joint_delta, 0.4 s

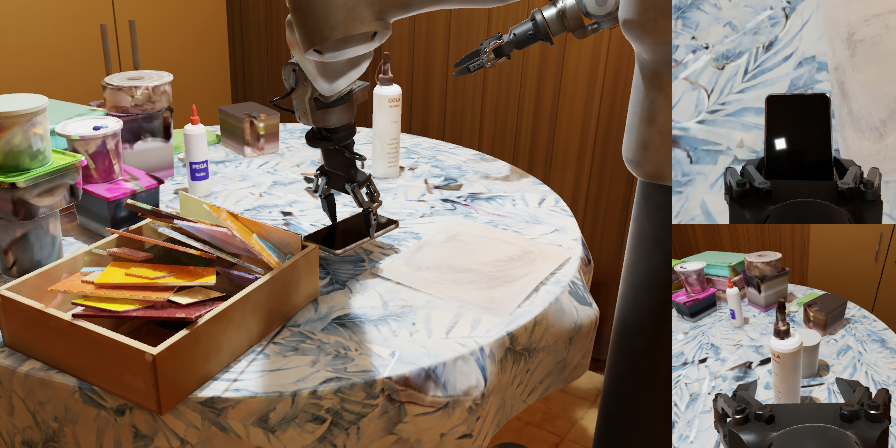R joints 45 -18 -100 108 68 -7 -15, 489 -417 231, 81 32 -49, 37 -93 1, 89. L joints -13 -63 72 -79 -20 32 52, 472 30 52, -4 -26 -96, -98 19 -1, 80. Camera -79 995 539, 47 -79 -40, -86 -52 0

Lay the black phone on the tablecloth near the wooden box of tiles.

R500500500500500500500501 L536658507268500580422458
